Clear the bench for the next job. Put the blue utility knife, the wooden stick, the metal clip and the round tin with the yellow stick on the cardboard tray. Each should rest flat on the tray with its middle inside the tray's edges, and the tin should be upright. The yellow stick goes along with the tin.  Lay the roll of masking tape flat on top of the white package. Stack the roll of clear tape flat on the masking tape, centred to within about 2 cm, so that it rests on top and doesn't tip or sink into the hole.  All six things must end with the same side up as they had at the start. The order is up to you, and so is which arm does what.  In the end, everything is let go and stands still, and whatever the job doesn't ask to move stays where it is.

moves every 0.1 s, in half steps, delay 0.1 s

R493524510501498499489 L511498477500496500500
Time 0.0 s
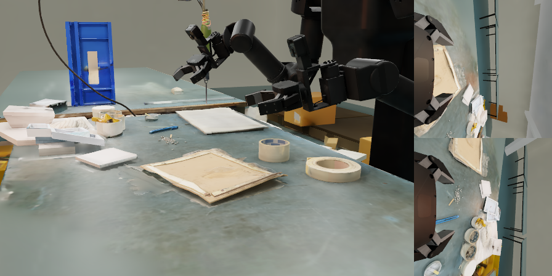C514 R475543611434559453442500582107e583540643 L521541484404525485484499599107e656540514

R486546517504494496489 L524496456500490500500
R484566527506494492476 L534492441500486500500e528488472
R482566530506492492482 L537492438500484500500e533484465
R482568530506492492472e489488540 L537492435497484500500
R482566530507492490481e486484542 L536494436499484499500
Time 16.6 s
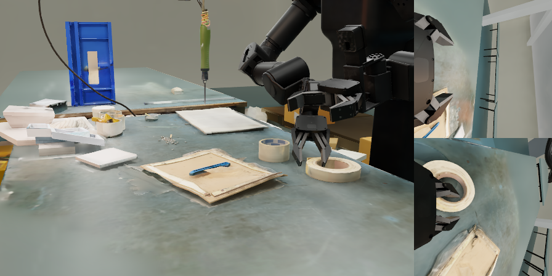C514 R567581500493571430401500511051e549526617 L545537442417525450448499586107e669532502

R501512499
R503506500500500500460
R503502500500500500460
R503500500500500500460
R500504503500500500468
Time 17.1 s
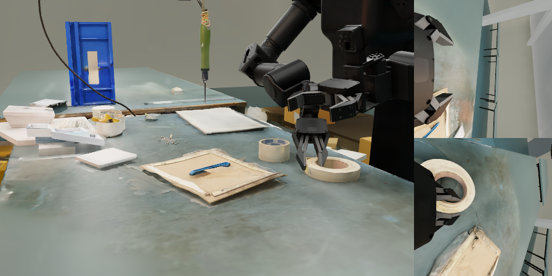C514 R567582499493571430401500511033e549526616 L545537442417525450448499586107e669532502

R500504503500500500468
R500504503500500500468
R500504503
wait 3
R501474501
R500446500
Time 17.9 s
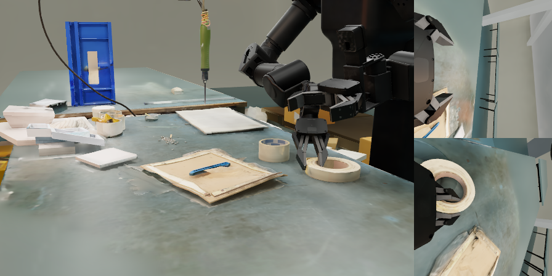C514 R568582500493571430401500510033e548526616 L545537442417525450448499586107e669532502

R497414494
R492396491
R484410510496502501490
R476426527496504501490
R467454547496506501490e490498549
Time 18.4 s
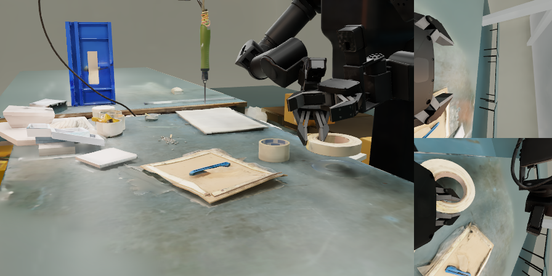C514 R566564504492572431401500511033e545523620 L545537442417525450448499586107e669532502

R466466554496506501490e494500559
R467484561497506500490
R467488558497506500490
R467492558499508499490
R470490558499508499490
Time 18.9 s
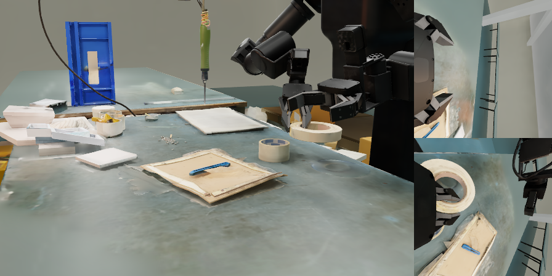C514 R558561519488572431401500517033e544522635 L545537442417525450448499586107e669532502

R469490559497506500490
R469492559497506500490
R466492559497508500490e514488571
R469492559497508500490e518486569
R469494559497508500490
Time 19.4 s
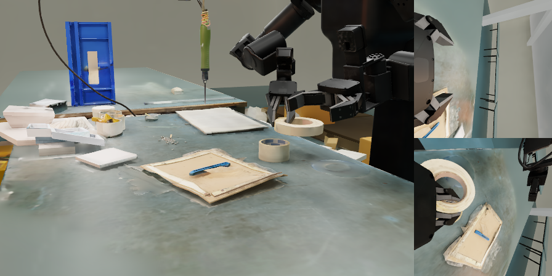C514 R550562536484571432403500523033e545517653 L545537442417525450448499586107e669532502

R469494559497508500490
R467492561497508500490
R467492561499506501490
R467494561499508501490
R466494562497508500490
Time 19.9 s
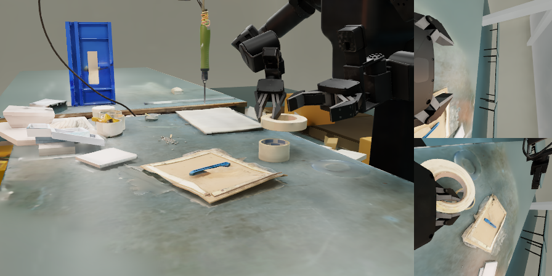C514 R542562552479571433404500529033e549508670 L545537442417525450448499586107e669532502

R469494559499508499490
R466494559500508500490e527458552
R467492561499508501490e530456552
R467494561499508501490
R469496559499508501490
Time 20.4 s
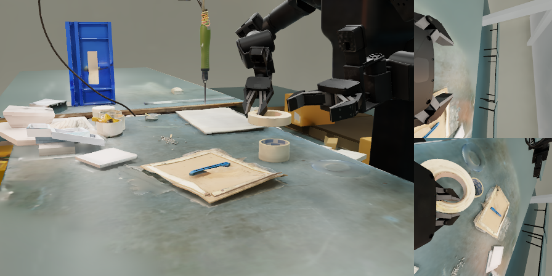C514 R534562568475571434406500535033e555496683 L545537442417525450448499586107e669532502

R467496561499508501490
R467496561499506501490
R466496562500508500490
R464496564500508500490
R466498559499508501490
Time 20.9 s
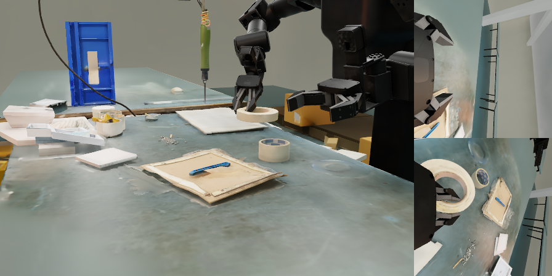C514 R527562584471571436409501541033e560482692 L545537442417525450448499586107e669532502

R466498559499508501490
R470500561500508500490
R466498562500508500490
R467498561500506500490
R466498562499506501490
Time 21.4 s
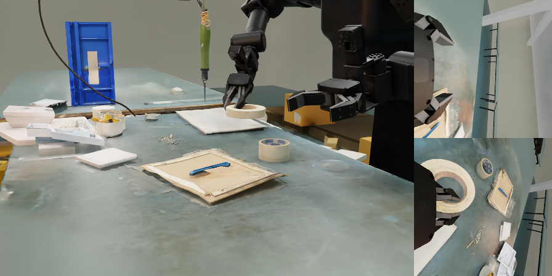C514 R519562600467571438412500547033e564469695 L545537442417525450448499586107e669532502

R466498562499508501490
R466500562500508500490
R467498561500508500490
R464498561499508501490
R466498562499506501490
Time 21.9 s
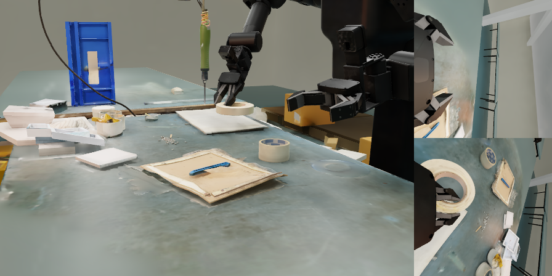C514 R511562616463571440415500552033e566461696 L545537442417525450448499586107e669532502

R466500562500506500490
R464502561500506500490
R464508558499506501490
R466514556499508501490
R480510534
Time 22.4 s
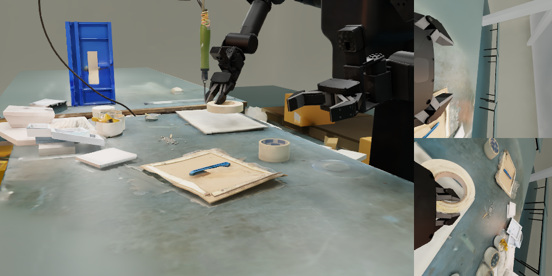C514 R503565632460571442418500557033e567459696 L545537442417525450448499586107e669532502

R487520516
R489530506496502501490
R489534508
R493518501
R496514496
